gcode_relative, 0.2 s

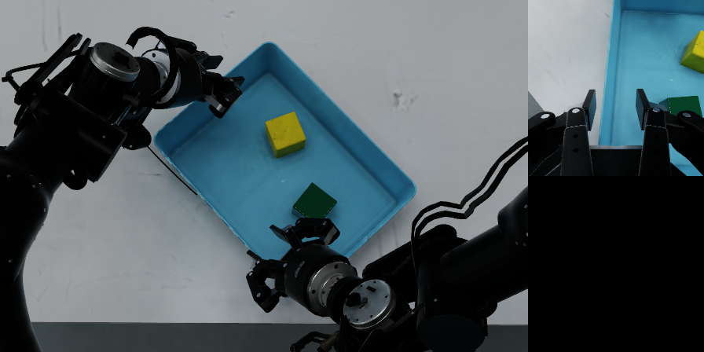R 284 37 136, 42 45 -79, 72 -69 -1, 43. L 534 92 138, 38 -49 -78, 75 66 -4, 43. Camera 144 42 1056, 25 0 -97, -1 -100 0

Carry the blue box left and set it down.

T1 G91 G1 X-3.5 Y5.0 Z-0.8 A-0.1 B0.0 C-0.1 S44.1
T2 G91 G1 X5.7 Y1.4 Z-1.8 A-0.1 B-0.1 C0.7 S44.3
